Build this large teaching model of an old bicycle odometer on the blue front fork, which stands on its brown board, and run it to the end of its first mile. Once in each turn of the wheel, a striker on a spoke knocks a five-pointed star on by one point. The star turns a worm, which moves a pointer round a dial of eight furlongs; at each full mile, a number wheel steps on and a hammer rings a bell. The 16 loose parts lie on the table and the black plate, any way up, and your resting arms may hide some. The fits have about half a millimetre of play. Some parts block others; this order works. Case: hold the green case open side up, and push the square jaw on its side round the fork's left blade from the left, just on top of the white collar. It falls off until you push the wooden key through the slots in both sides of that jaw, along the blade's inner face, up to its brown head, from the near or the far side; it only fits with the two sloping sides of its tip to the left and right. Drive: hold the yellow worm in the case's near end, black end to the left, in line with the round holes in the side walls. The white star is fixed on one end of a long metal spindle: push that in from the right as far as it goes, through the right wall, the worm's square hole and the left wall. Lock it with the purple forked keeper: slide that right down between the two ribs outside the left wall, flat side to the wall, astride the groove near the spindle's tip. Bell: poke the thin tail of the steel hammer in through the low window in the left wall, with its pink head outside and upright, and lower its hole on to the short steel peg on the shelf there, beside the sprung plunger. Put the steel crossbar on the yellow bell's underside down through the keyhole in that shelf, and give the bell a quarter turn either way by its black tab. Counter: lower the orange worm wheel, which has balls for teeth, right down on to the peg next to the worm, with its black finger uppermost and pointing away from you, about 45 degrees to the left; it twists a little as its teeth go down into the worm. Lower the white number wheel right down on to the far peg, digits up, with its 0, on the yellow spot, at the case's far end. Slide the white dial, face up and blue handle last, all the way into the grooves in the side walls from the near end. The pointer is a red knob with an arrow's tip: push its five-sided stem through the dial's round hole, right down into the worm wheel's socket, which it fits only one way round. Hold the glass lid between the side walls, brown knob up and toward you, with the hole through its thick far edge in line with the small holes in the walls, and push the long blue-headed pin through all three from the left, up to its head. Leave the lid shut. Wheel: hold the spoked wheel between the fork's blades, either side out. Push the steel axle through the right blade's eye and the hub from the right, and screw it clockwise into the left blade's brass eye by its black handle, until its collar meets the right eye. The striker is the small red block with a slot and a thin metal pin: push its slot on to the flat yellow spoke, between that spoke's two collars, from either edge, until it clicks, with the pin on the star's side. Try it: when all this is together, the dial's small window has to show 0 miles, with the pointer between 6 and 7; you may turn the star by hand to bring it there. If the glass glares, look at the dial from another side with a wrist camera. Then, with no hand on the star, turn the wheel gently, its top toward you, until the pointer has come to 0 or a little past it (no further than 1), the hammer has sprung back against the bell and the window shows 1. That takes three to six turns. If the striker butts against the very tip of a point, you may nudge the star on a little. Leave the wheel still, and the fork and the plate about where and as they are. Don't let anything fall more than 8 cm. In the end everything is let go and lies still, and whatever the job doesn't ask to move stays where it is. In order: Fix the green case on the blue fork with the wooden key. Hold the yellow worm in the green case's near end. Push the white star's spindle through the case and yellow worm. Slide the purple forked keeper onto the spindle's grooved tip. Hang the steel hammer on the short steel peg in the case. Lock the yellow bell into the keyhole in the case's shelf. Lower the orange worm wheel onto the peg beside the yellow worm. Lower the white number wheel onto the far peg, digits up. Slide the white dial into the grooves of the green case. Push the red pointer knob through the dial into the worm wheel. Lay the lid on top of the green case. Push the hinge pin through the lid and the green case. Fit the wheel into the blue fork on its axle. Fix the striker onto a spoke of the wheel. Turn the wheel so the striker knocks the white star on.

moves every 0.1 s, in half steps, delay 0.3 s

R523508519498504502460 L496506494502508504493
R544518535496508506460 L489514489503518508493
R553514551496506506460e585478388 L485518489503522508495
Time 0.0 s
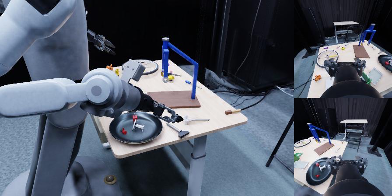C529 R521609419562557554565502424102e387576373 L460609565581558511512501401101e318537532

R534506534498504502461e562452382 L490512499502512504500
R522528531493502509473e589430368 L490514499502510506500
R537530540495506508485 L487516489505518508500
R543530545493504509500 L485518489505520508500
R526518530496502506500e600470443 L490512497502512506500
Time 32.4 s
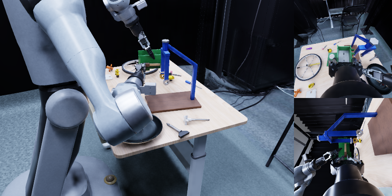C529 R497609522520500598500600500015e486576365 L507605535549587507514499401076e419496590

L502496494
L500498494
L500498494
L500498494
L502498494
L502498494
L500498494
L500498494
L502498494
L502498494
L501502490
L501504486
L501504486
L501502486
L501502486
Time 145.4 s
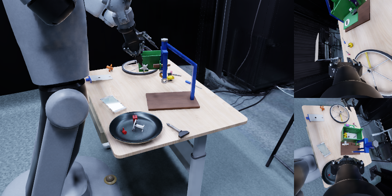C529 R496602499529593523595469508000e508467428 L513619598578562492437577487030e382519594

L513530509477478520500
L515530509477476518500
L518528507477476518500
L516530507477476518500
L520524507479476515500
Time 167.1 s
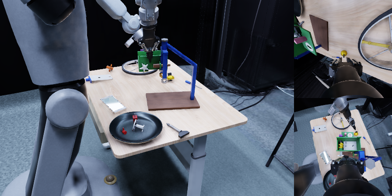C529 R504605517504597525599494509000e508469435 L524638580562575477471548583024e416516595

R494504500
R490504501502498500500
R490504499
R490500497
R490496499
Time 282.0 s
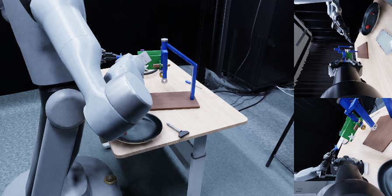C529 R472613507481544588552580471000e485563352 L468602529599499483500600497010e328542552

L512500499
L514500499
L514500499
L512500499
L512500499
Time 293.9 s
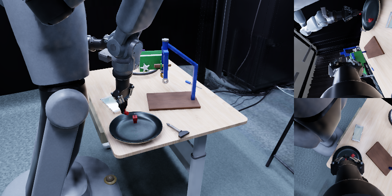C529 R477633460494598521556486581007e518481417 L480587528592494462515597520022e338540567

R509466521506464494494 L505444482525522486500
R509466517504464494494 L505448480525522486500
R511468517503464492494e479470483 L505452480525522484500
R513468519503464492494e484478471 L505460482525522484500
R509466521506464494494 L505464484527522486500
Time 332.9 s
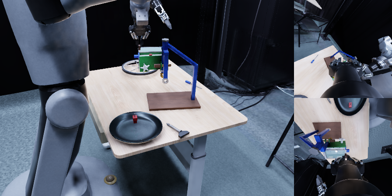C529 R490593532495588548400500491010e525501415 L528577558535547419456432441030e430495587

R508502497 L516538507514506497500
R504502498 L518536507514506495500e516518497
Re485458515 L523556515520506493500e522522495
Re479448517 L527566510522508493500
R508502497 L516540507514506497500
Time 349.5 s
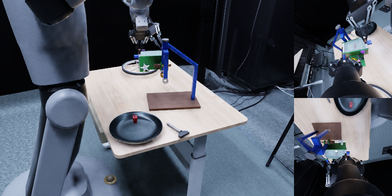C529 R490597532496587548400500491010e519484423 L519600549549574454414551491012e410491590

L500500500
hold
hold
hold
hold
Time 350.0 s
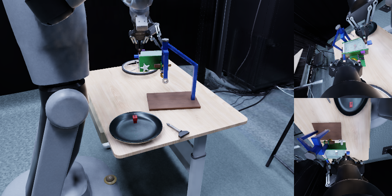C529 R490597532496587548400500491010e519484423 L519600549549574454415551491012e410490590

L500500498
L500500496
L502500494
L501500492
L499500492
L500500500
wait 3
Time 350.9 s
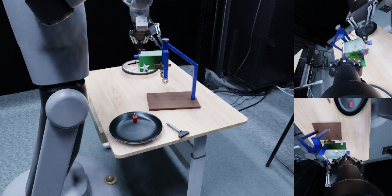C529 R491597532496587548400500491010e519484423 L519600548549574454414551491012e410490590

hold
R500500500500500500514 L500500498500500500514
R500500500500500500513 L500500498500500500513
R500500498500500500510 L500500500500500500510
hold
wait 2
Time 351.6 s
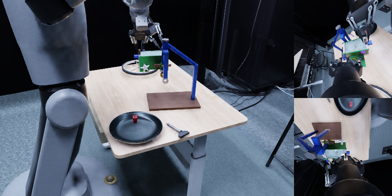C529 R490597532496587549400500491020e519483423 L519600548549574453414551491022e409490590

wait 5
R503474484 L483478515
R504444466500502500500 L466454532
R511462461498514506509 L467472548510508495509
R513498461495524514509 L470508556520518495509
R512512471495518510506 L479514541514512497507
R512516475495520510500e497494490 L485516545514512497500
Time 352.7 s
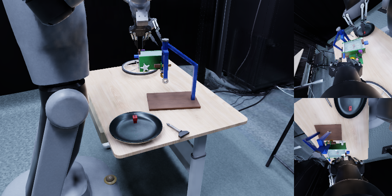C529 R492591528496587548400499494023e517480417 L515595553548574454415552493025e403490590

R514524469493526514500e497496490 L481526553520520495500
R516518475495520508500 L487522547516512495500
R515518477497520508500 L485524545516512497500
R514522471495526514500 L479530553520520495500
R512520475495520510500 L485524543514512495500
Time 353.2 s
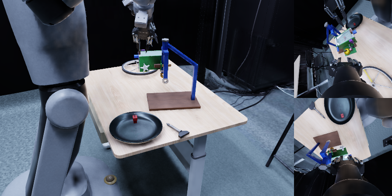C529 R495594520496589545402488515030e517479411 L509600565545580459417554515033e400491591

R515520477495520510500 L483524545516512497500
R516524471495526514500 L479528553522520495500
R517520477495520510500 L485522543514514495500
R515520477495520510500 L483524541514512497500
R516524473495526512500 L479530553522518495500
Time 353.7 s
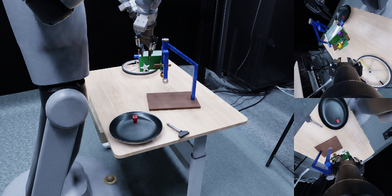C529 R498599513495591542408479534030e518481408 L505607576542584466424553537032e398494592

R515520477495522510500 L485522541514514495500
R515520477495520510500 L485522541514512497500e504498500
R520522473495526514500 L482528555522518495500e506496500
R516520475495522510500e507524478 L483522545516514497500
R517520477495522510500e507524480 L485522545516512495500
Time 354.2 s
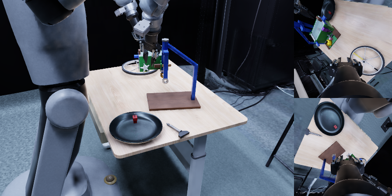C529 R502603507494592539419473553030e519484404 L500613587541587473433549555032e396497593

R514522475495526514500 L480530555522518495500
R517520479497520510500 L483524541514512497500e514492497
R517520477495520510500 L485522543514514495500e522484497
R518524471493526514500 L480528557522520495500
R519520477495520510500 L481524547516512497500
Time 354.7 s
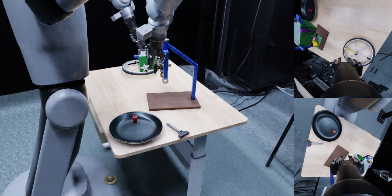C529 R506608501492593536436467569030e520489399 L495620599541589481445541573032e396498593

R517520477497522510500 L483524543516514497500
R518524471495528512500e502526474 L482528555522520495500e514502501
R514522473495520510500 L481526543516512497500e512500499
R513518479495520510500 L479524545516512497500
R518522473493526514500 L482528555522520495500
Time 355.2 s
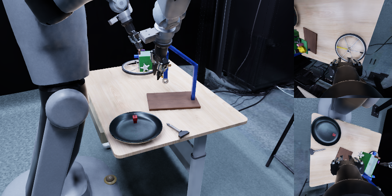C529 R510613494489593534455465582030e520492395 L491627611543590489460530586032e398498593

R519520477495520510500 L479526545516514497500
R518522475495522510500 L481524543516512497500
R516524471495528514500e500526476 L480528555522518493500
R516522475495520510500e501524478 L479526543514514497500
R515520477495520510500 L477524546516514497500e516512503
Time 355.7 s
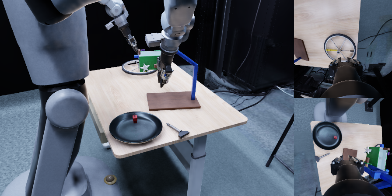C529 R513618488486594532476465591030e520496390 L486633622545589497474517595033e401500593

R516520475495526512500 L484524557522520493500
R516520475495522510500 L477526544516512499500
R516522473495522512500 L489510523506504500500
R520526469493530514500 L505496508
R525534460491534517500 L502498504
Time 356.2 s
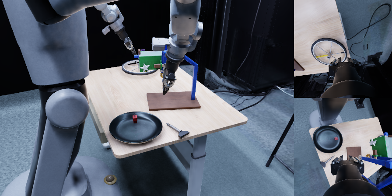C529 R517623481482593531499468595030e520501385 L481640634550587504490502599033e403503594

R523532460493534516500e496534472
R527532458491534517500e494536470
R524530462493534518500
R526530466493534516500
R525532460491534517500
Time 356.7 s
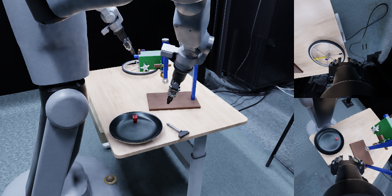C529 R522630473478592531529476593030e519506380 L481641636550587504491500600033e404504594

R523532460491532517500
R525532460491534517500
R516520475495520510500
R515518477497516508500e495522486
R513518479497520510500e495524484
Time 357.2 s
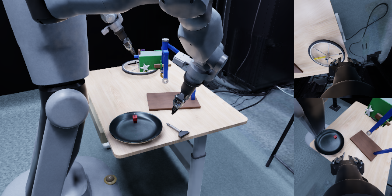C529 R528637464472590532559489580030e518512376 L481641636550586504491500600033e404504594

R514522475495522510500
R509512487496512506500
R507508489498510504500
R507508489498512506500
R507510486496510506500
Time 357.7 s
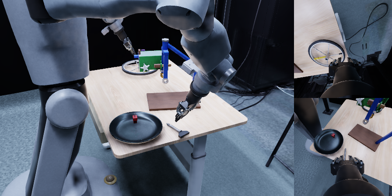C529 R531641458470589534572498570030e517516374 L481641636550586504491500600033e404504594

R507510489496508504500
R505508492498508504500
R505508492498508504500
R505508490498508504500
R505508492498506504500
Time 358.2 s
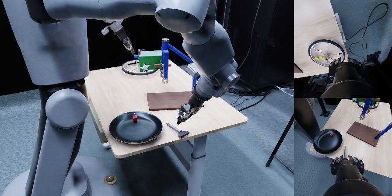C529 R533643455469589534577502563030e517517373 L481641636550586504491500600033e404504594

R504506496
R502502500
hold
hold
R495516508 L510516501
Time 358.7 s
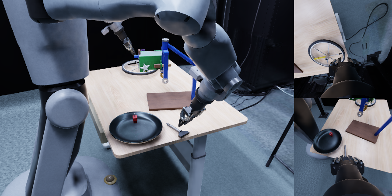C529 R534644453469588535580505560030e517519373 L481641636550586504491500600033e404505594

R491528513 L518528501
R489532511 L518526503
R493524509 L516520505
R496514506 L508512503
R496512506 L506510502
R497514508 L508510503
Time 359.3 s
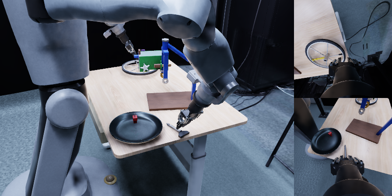C529 R532649455469588535580505560030e518521375 L484646636550586504491500600033e409508595

R496514506 L508510501
R498512504 L508508501
R498510506 L506508502
R496510506 L506508502
R496510506e498512498 L506508502
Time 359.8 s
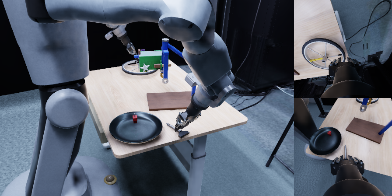C529 R531652456468588535580505560030e519523377 L486649636550586504491500600033e412511595

R498506504e498510496 L504506500
hold
R502500498500500498471 L502498502502500500473
R502502498500500498470 L500498500502500500473
R500500500500500500482 L500500498500500500482
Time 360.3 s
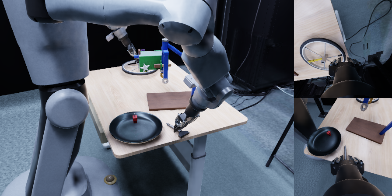C529 R530654458468588535580505560030e519525378 L487651637550587504491500600033e414512595

R500500502500500500490 L500500498500500500493
R500500502500500500490 L500500500500500500493
R500500500500500500490 L500500500500500500493
hold
hold
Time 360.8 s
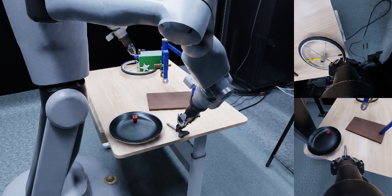C529 R531654457469589535580505560012e519524377 L487651637550586505491499600014e413511595

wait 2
R500472502 L500466498
R498442502 L500434496
R497434518504506498490 L502444468500500500490
R494442530506512498490 L492474434502502502490
R488454529504512498490 L487490423
R488462535504514496490e484500473 L491498424498504502490
R487466541506516496490e484506475 L491502424500506502490e496478494
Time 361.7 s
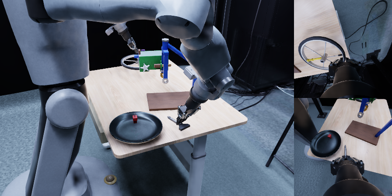C529 R530645459471589536582504557012e517520373 L487641634550586507491497600014e408504594

R483468543506518498490 L491504418502506502490
R486480529504512500490 L494502444
R488478531504510498490 L496502442
R490474535504518496490 L496500438502502500490
R485468543506518496490 L493504418502506500490
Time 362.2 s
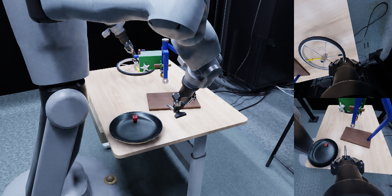C529 R528637467479588542590500544012e514519367 L484641617548587506495495600014e404498593

R488478529504510498490 L494502444
R488478529504510498490 L494500444500504502490
R490474535504518496490 L496498438
R483468543504518496490 L495502418500506502490
R484480529502510498490 L496502444e516492497
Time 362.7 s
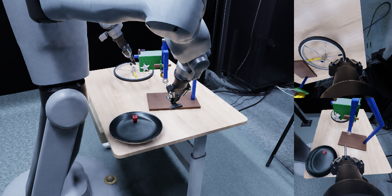C529 R526631474488588547595496531012e513519366 L482641603548588507498493600014e403496592

R484480529504510498490 L496502444502504500490
R486476535504518498490 L492502436
R481470541504518496490 L488504415500506502490
R486480529504510498490 L496500444
R487492513e509478513 L494502444
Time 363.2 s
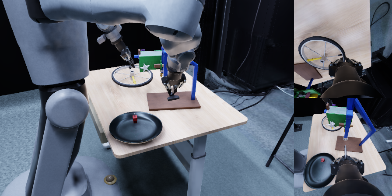C529 R525625482499587550598492516012e513519366 L481642589547588509500490600014e406495592

Re509468515 L494502436502502500490
L490502416500506502490e538504497
R500496502 L496500442e530500496
R498498504 L494502444494500502490
R498498504e507474516 L494502436490498503490
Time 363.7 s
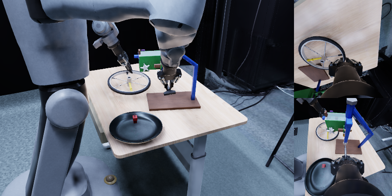C529 R523623486503586551599491509012e514517368 L478643573547588509503489599014e410496592

R498498504e509468517 L493502418486500503490
R502496500 L497500448492500503490
L497500448484496503490
L494502434472492506490
Re505476516 L492502446478494505490
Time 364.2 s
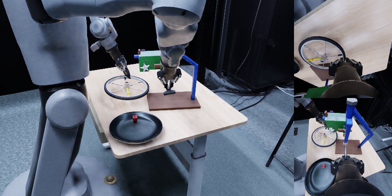C529 R523623487503586551599491509012e515513370 L477644558544590503504495600014e415498592

Re507470520 L497500458478492505490
L497500448468490506490
L499502454466488506490
L499502460466486506490e488512505
Re505482514 L500500466466486506490
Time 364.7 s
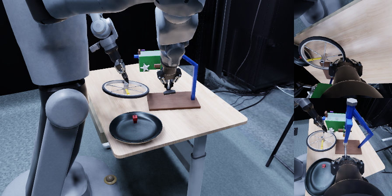C529 R522622487503586551599491509012e516509372 L475644544540591486497517599014e414500593

Re505478518 L498502470466488506490
L500502472466488506490
L500502474466486508490
L502502474466486506490
Re503486512 L502502476466486506490
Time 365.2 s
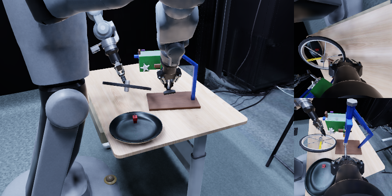C529 R522622487503586551599491509012e516506374 L474644532538584462484547587014e410505594

Re503482514 L500502476466486508490
L502500476466486506490
L500502474466488506490
L500502474466488506490
L502502476466486506490
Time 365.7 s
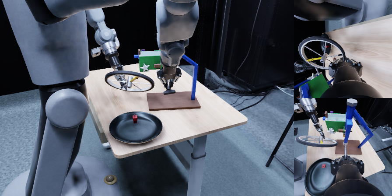C529 R522622487503586551599491509012e517504376 L474644524538571441470570564014e410512595

Re503488512 L500502476466486506490
Re503486514 L500502474466488508490
L500502474466488508490e536542492
L503502486482494503490
L497504488484494503490
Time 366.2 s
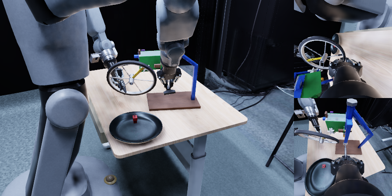C529 R522622487503586551599491509012e517503377 L473644516543551426459584534014e414523595

L501498482478492503490
L497502482480492505490e533528490
L505498492488496503490e535510490
Re503490510 L499502492490498503490
Re503488512 L497500492488496503490
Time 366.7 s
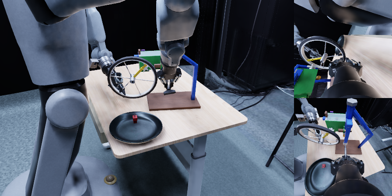C529 R522622487503586551599491509012e517502377 L473644511547537420453587513014e419531593

L497500488486496503490
L503498490486494501490e535518486
L503500490488494503490e541518483
L497502492492498503490
hold
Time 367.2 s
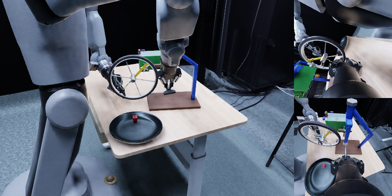C529 R522622487503586551599491509012e517500378 L473644509550529418451587501014e424536592

hold
hold
hold
hold
hold
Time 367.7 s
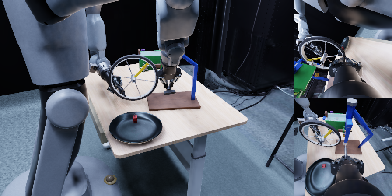C529 R522622487503586551599491509012e517500378 L473644508551526418450586496014e430538589

hold
L516500503502502504490
L530500506503502510490
L547496509502500506490
L549500507e547490483
L555500506e553492478
L552500505502500500490
L530502506
L526502504500498500490
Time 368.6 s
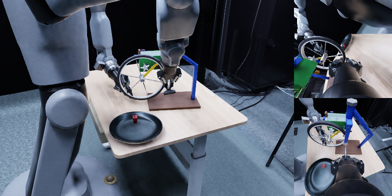C529 R522622487503586551599491509012e517500378 L483644509550528418446584496014e436535588

L532502504500496500490e529498484
L528502502e533496484
L520502503502496500490
L520502507502494500490
L518500503502496500490
